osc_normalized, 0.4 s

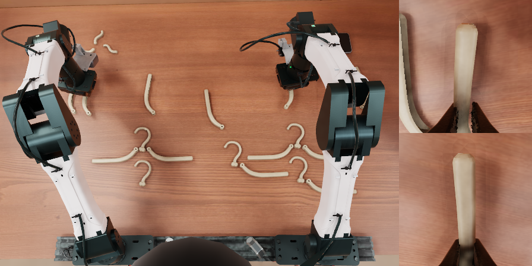R 450 -229 30, -2 0 -100, 18 -98 0, 11. L 441 373 26, -2 -1 -100, -20 -98 1, 11. Camera 13 11 930, 31 3 -95, 0 -100 -3

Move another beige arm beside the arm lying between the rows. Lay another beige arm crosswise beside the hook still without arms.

[-0.018, 0.127, 0.082, 0.001, -0.010, 0.077, 1.00, -0.272, -0.089, 0.050, -0.027, 0.022, 0.410, 1.00]
